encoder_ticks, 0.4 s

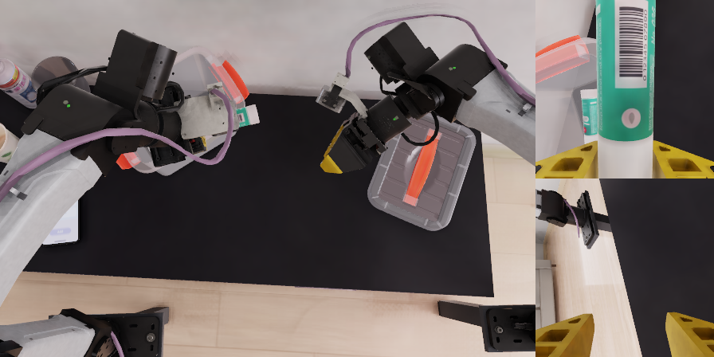R joints 38 127 110 -60 -57 -6, 285 -4 165, -41 74 -54, 56 -26 -79, 46. L joints -26 93 82 -55 9 52, 332 211 189, 29 -33 -90, -95 -23 -22, 26. Camera 109 102 771, 23 -1 -97, -2 -100 0
2478,3495,3296,1370,1402,1985,46,1755,3104,2975,1427,2156,2634,26

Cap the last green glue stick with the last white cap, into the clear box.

2454,3467,3286,1288,1490,2050,47,1871,3219,3110,1283,2218,2636,0
